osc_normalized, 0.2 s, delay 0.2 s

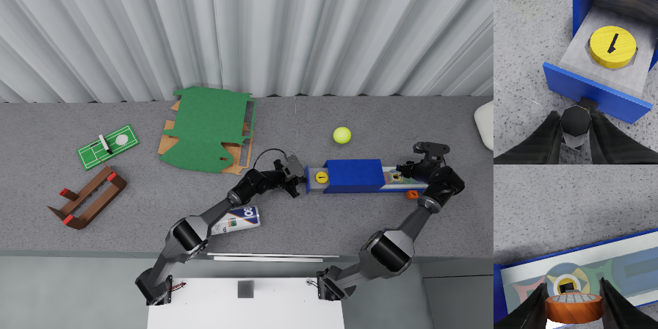R 349 -575 135, 47 -13 -87, -22 -97 3, 36. L 356 -200 64, 31 -67 -67, -91 -41 -1, 20. Camera -1 -4 1056, 38 -1 -92, -3 -100 0

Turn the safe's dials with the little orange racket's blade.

[0.002, 0.002, 0.000, 0.004, 0.000, 0.002, 1.00, 0.000, 0.000, 0.000, 0.000, 0.000, 0.000, 1.00]
